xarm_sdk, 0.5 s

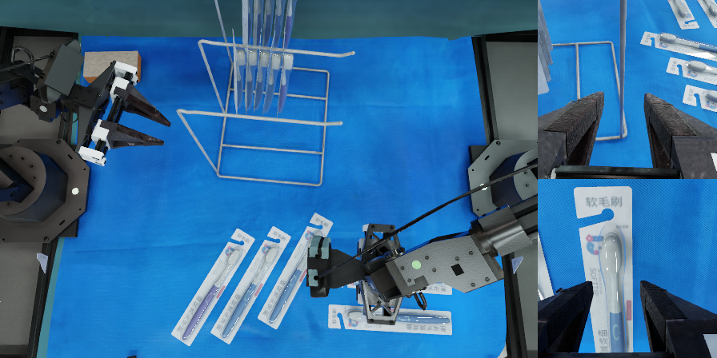R -157 -156 48, 0 -2 -100, 100 -7 0, 33. L 56 189 185, -25 -93 -27, -97 26 3, 27. Camera -162 28 768, 24 -1 -97, 0 -100 1
right.set_servo_cartesian([-157.3, -155.5, 48.2, 179.8, 1.2, 85.8])
right.set_gripper_position(440)
left.set_servo_cartesian([55.8, 189.5, 185.5, 173.3, -74.3, -98.4])
left.set_gripper_position(368)

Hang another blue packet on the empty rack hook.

right.set_servo_cartesian([-156.9, -155.5, 49.9, 179.7, 1.0, 86.1])
right.set_gripper_position(445)
left.set_servo_cartesian([56.7, 185.3, 190.9, 175.7, -75.2, -101.1])
left.set_gripper_position(354)
